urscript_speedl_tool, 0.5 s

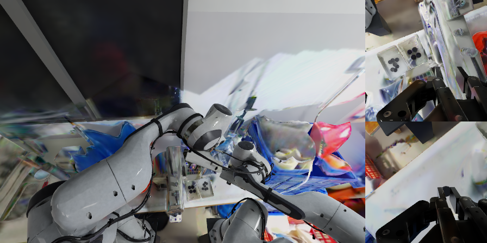R 318 911 299, 0 99 -17, -86 9 50, 14. L 70 655 286, -22 96 -15, -95 -18 25, 27. Camera 1065, 3 76 65, 100 -3 0

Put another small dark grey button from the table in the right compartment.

speedl(in_tool([0.162, 0.175, 0.017, 0.00, -0.01, -0.86]), a=5) # right
rq_move(254) # right
speedl(in_tool([0.055, 0.266, 0.035, 0.28, 0.09, -0.31]), a=5) # left
rq_move(176) # left
